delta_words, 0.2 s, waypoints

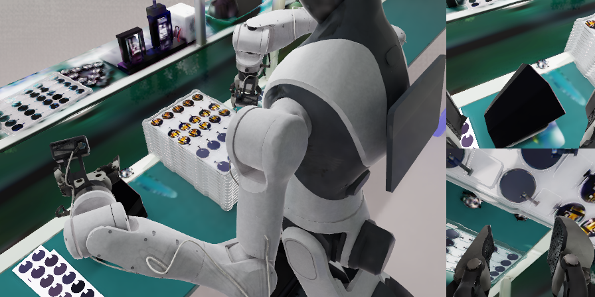R 71 708 920, -5 100 -3, -99 -4 16, 55. L -319 585 528, -41 26 88, 91 2 42, 121. Camera 937, 0 71 71, 100 0 0

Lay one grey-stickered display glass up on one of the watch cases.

R down 10 near 2 ccw 2 tipright 2 close 1
